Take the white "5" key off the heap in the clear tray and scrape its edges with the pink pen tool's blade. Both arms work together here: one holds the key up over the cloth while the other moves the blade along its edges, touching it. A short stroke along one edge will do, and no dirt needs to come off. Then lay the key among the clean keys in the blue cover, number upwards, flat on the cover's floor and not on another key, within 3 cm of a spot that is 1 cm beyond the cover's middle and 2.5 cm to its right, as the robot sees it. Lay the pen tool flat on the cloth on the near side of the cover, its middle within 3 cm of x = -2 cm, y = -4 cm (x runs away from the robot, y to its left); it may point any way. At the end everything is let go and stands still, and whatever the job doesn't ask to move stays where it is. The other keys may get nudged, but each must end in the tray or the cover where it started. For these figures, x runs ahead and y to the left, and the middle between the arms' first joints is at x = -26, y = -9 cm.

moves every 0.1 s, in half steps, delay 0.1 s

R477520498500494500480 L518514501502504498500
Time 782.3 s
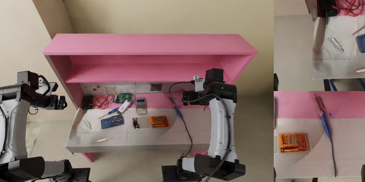C550 R576640349498586550600501502098 L398645343500590544600500502098

R453538499498488500480 L537530501503508495500
R444544496500486500490 L547534499505508495500
R442540493502488500481 L552534496505508493500
R439542491502488500481 L554534496507508493500
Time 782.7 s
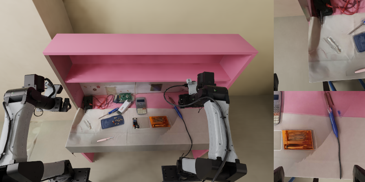C550 R569647349494587548599501510074 L403650344502589545600499497098

R444540492502490500491 L550534497504508491500
R444542494500490500500 L552536496504508491500
R442544495502490500500 L555536498506508491500
R444542494502492500500 L554534496504508491500
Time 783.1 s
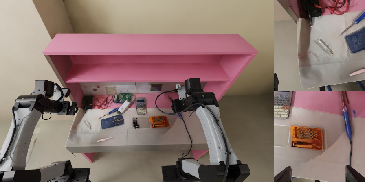C550 R559655349490588547598501519061 L411656344507588547600497491098

R444542492502492500500 L554536494504508489500
R444544494502492502500 L554538496504508489500
R448542496500492502500 L552536494504508489500
R446542494500490500500 L554536496504508489500
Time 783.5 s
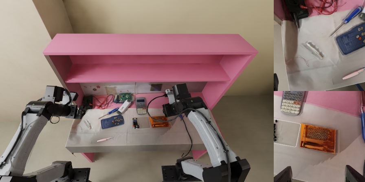C550 R548664348486588545596501527061 L419663344513586549599494485098

R440544495500488500500 L556536495504508489500
R444546496500490500500 L554536494502508491500
R444552496498490500500 L552538494502508491500
R442554497498490500500 L552538496504508491500
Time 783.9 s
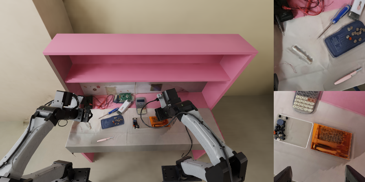C550 R538671347482588544593501536061 L428669345519584550597491478098

R444552496498490498500 L548536495504506491500
R444554496498490498500 L548536493502506491500
R444552496498490498500 L548536493503506493500
R448550496498490498500 L544536494503506493500
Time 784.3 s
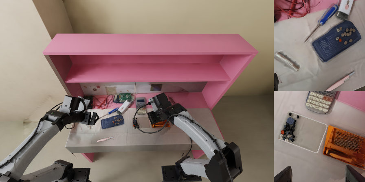C550 R528680347478588542590502543061 L437675345526582551595488472098

R465534497498494498500 L528524495501504496500
R471528497500496500500 L522522496501502496500
R473524499500496500500 L522518500
R473526497 L524522497502502498500
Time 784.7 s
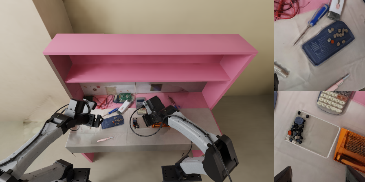C550 R522685346476589540588502548061 L442679344530580552594485468098

R477524498498496498500 L520520498500502498500
R480520500 L516520497
R482518499500496500500 L512518498500502498500
R483516497 L512518498
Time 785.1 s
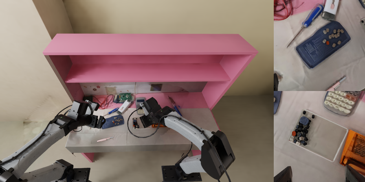C550 R518689346476589539587502550061 L445682344532579552593485466098

R483516497 L512518498
R483516497500496500500 L514516497
R486514499 L510514498498502500500
R492510500 L506514499
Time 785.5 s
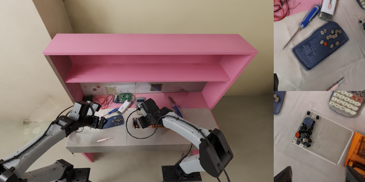C550 R516691346475589538586502552061 L447683344533579552592484465098

R494506499 L504510499
R496504499 L504510497
R496504499 L504508497
R496504499 L504508497
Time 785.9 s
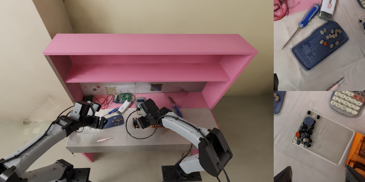C550 R516691346475589538586502552061 L447683344533579552592484465098

R496504499 L502506500
L502504500
hold
hold
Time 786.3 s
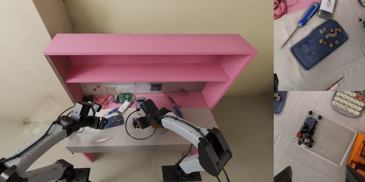C550 R515692346475589538585502552061 L448684344533579551592484465098

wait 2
R496508503499486494495
R493516503498470488495
R489520506497456484495
R483512509497448484495
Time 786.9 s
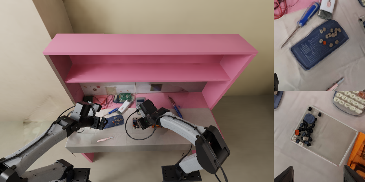C550 R515695346477591535582499557056 L448684344533579551592484465098

R478502512499444486495
R477496517500442490495
R479498516500442490495
R479500516498442490495
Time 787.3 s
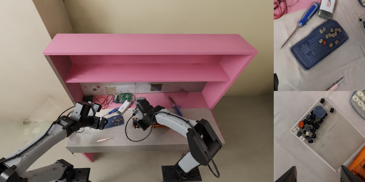C550 R514700346479594526564493576049 L448684344533579551592484465098

R477500517498442488495
R477500519498442490495
R477500519500442490495
R479502516500442490495
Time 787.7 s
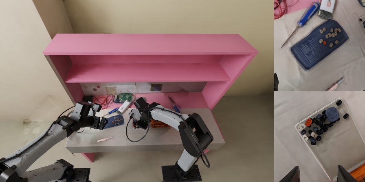C550 R512704347484597516538491592041 L448684344533579551592484465098

R479502516498442490495
R479502516498442490495
R477502517498442490495
R476504515498442490495
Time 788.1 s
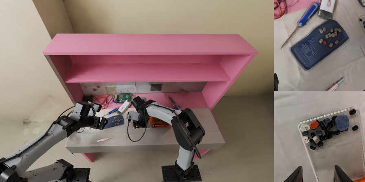C550 R511707348488599510516492598035 L448684344533579551592484465098

R474506515498442488495
R476506515498440488495
R479506516500444488495
R483504516500448490495
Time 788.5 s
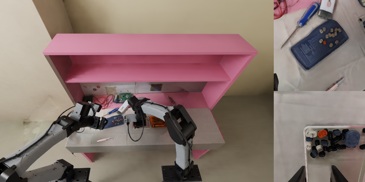C550 R509710349494600504489496599029 L448684344533579551592484465098

R484500513500458492495
R488500512501470496495
R488502512502482500495
R490504510502490502495
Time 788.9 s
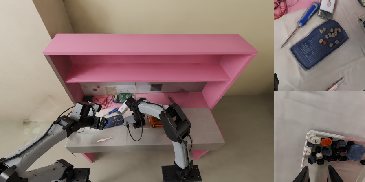C550 R508713350499600502471498596022 L448684344533579551592484465098

R491504508500492502495
R491502508500494502495
R493500505500494502495
R493498505
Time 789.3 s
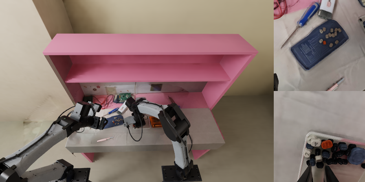C550 R508714350500600502469498595015 L448684344533579551592484465098

R493496505
R493496503
R493496503
R493496503
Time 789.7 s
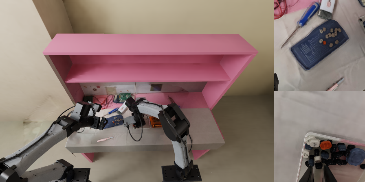C550 R508714351500600502468498595013 L448684344533579551592484465098

R494496503
R495494505
R495494505
R494496503
